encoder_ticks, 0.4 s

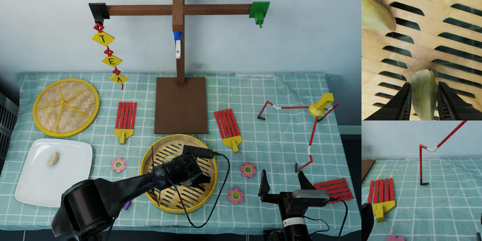R joints -1 -1 4 -10 15 11, 182 -297 160, 97 -2 -24, -3 -100 -1, 99. L joints -60 109 -73 3 54 -52, 192 -18 61, 8 1 -100, -18 -98 -2, 23. Camera 0 -10 949, 41 1 -91, 0 -100 -1
2035,2038,2091,1929,2223,2174,99,1368,3285,1217,2084,2661,1456,23

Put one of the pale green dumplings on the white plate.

2035,2038,2091,1929,2223,2174,99,1508,3112,1347,2000,2708,1657,6
